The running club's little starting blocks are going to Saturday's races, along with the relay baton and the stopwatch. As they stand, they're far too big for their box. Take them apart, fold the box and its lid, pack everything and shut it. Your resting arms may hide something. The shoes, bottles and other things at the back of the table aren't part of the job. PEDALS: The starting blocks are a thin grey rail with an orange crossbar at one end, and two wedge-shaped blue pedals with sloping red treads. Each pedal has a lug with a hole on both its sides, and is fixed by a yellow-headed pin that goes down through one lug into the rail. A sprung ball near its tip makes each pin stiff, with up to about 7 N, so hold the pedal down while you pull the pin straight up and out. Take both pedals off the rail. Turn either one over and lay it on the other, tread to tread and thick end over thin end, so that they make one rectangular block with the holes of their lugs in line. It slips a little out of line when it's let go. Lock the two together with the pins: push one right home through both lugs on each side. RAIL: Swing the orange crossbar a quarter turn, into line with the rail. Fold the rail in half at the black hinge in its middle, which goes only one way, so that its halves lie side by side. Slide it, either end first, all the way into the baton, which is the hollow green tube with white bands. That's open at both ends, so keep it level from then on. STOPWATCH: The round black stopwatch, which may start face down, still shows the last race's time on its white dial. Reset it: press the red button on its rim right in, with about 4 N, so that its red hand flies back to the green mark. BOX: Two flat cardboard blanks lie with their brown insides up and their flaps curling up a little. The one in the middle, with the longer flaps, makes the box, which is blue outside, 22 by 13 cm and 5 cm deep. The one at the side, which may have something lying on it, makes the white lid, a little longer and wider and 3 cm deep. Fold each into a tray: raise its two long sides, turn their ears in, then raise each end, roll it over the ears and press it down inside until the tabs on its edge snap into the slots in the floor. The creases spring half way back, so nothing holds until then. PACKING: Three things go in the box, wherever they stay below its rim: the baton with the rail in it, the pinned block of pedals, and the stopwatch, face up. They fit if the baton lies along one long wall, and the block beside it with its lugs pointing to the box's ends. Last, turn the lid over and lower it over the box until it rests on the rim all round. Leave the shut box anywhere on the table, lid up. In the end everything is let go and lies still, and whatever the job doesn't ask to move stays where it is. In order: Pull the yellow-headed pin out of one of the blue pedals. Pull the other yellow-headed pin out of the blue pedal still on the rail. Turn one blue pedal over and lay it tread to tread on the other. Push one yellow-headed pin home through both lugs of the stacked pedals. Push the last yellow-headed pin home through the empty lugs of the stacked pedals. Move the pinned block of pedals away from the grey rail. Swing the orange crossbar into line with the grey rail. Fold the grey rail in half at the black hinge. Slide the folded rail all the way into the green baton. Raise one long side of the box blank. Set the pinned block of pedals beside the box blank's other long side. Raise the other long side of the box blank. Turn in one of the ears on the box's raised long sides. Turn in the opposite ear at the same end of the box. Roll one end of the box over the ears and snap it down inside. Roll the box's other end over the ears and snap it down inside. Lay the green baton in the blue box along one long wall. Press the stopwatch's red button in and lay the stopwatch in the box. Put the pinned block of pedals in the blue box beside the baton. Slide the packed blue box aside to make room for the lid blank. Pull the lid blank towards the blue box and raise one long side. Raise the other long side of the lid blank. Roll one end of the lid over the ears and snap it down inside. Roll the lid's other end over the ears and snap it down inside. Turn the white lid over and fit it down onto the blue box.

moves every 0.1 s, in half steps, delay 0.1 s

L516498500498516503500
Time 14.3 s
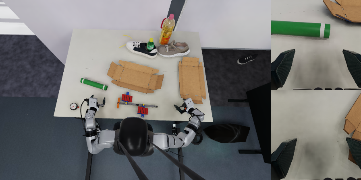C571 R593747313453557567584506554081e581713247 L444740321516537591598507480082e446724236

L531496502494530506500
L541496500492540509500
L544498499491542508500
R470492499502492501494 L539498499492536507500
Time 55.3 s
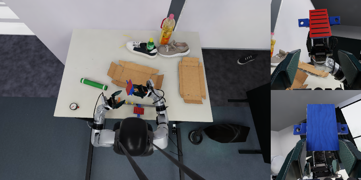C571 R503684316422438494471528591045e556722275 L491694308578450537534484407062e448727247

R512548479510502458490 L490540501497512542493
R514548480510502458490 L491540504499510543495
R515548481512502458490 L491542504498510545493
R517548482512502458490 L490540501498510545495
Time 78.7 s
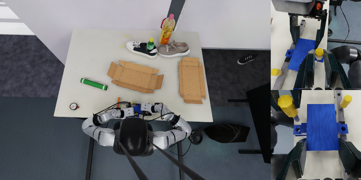C571 R521742297431572506509501600045e581707261 L514730286584553508507505400014e439715266

L505518498
L504514497
L502510497
L501506494
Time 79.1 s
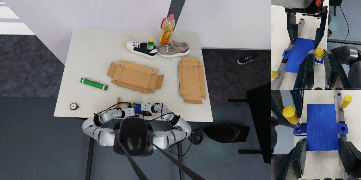C571 R521742297431572506509501600045e581707261 L515732286584553508507504400014e439715266

L501504494
L501502494
L501502494
L500502496
L500502496
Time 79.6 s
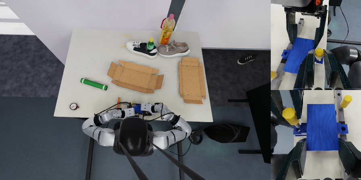C571 R521742297431572506509501600045e581707261 L515732286585553508507504400014e439715265

hold
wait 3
L501502498
L504504497
L503504499
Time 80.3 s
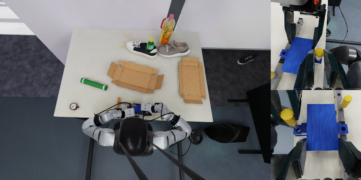C571 R521742297431572506509501600045e581707261 L515733285585553507506503400014e439715265

hold
hold
hold
L499504502
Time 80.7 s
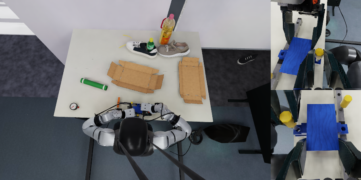C571 R521742297431572506509501600045e581707261 L516733285585553507506503400014e439716265

L498508503
L498510503
L498512503
L497514501
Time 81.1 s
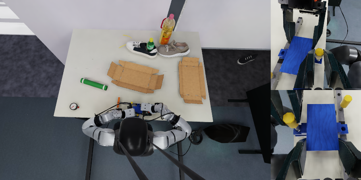C571 R521742297431572506509501600045e581707261 L516734285585553507506503400014e439716264

L497516501
L497512501
L496514500503498502490e490488497
L495518497506498501490e488488493
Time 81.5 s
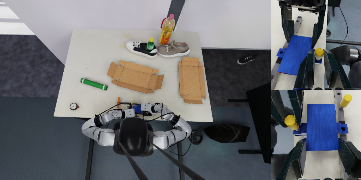C571 R521742297431572506509501600045e581707261 L516736285585552507506504400014e438716263

L497516498
L498516499
L497518498
L497514498
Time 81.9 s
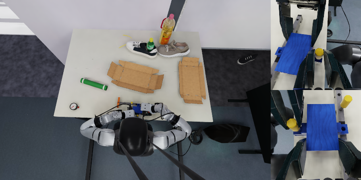C571 R521742297431572505509501600045e581707261 L516738285585551509507507400014e437715262

L497516498
L498518499500500504490
L497514501
L498508499
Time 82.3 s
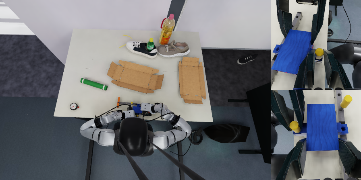C571 R521742297431572505509501600045e581707261 L516740285585552510507507401014e437715261

L497506498
L497506498
L497506498
L497506498
L498506499
L497506501
L497504501
L497504501
L497504501
hold
L498502499499500502507
hold
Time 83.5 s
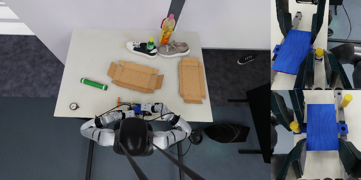C571 R521742297431572505509501600045e581707261 L516740285585552510507507400014e437715262

L499500497500500500514
L502500497501500498506
L499478497
L494458499
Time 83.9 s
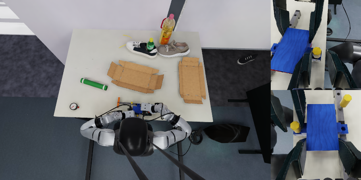C571 R521742297431572506510501600045e581707261 L515741285584553509506507400022e437715262

L485450519499510497500
L484450541499520493500
L475462564499526493505
L473470572499530493505
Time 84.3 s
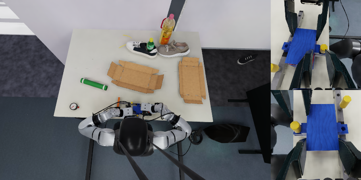C571 R521742298430572506509501600045e581707261 L511736289583555503500506400021e435711265

L479476562502524492500
L480482555503522495500
L483484546501522494500
L485482547503520495500
